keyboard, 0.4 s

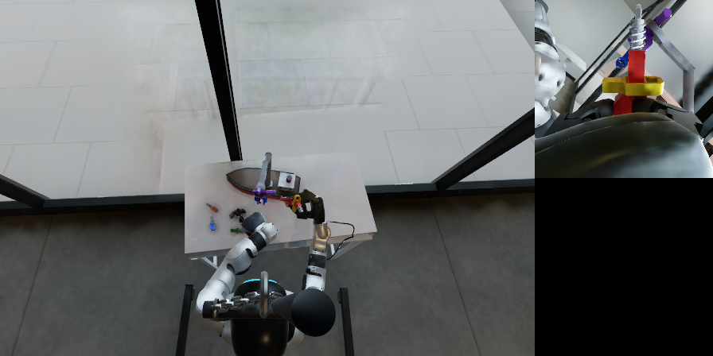R 94 857 310, -97 -25 6, 22 -68 71, 16, tips -28 74 131, -23 91 128, -57 44 58. L -14 1082 273, 28 96 -2, -47 15 87, 25, tips 23 61 121, 23 90 125, 50 34 46. Camera 1100, 1 91 42, 100 -1 0

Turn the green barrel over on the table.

R> x16 L> d1 r4 z16 thumb 1 -5 1 index 0 2 0
